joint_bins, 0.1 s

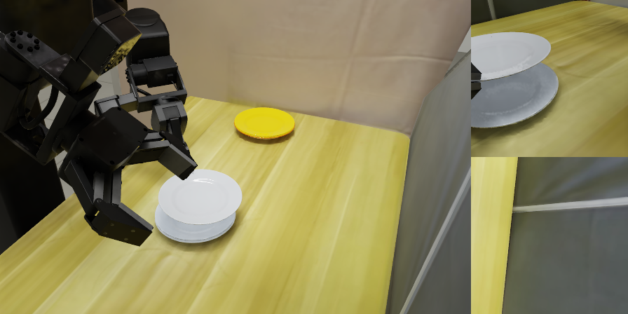R joints 21 -10 -11 -161 -19 81 -2, 360 -242 233, 81 7 -58, 11 -99 4, 107. L joints 46 22 -15 -129 -94 -16 -21, 201 39 68, 60 -55 -58, -42 39 -82, 2. Camera 543 -541 524, -32 77 -55, 92 38 0

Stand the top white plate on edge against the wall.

128 128 128 128 128 128 128 255 128 125 132 128 130 132 127 0
